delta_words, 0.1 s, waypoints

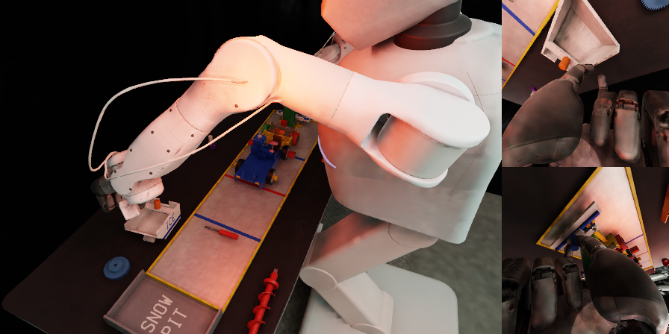R 161 706 1077, -7 100 -7, 89 4 -46, 12, tips -48 -83 193, -46 -102 194, -28 -77 96, -8 -81 90, 9 -89 81. L -310 672 570, 0 100 -1, -96 0 28, 16, tips -50 80 193, -49 105 193, -29 79 95, -10 81 92, 9 87 82. Camera 765, 0 68 73, 100 0 0

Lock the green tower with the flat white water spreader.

R left 1 down 7 tipaway 0 close 12i500500500m500500500 L up 1 tipaway 0 open 2t500500500i500500500r500500500l500500500
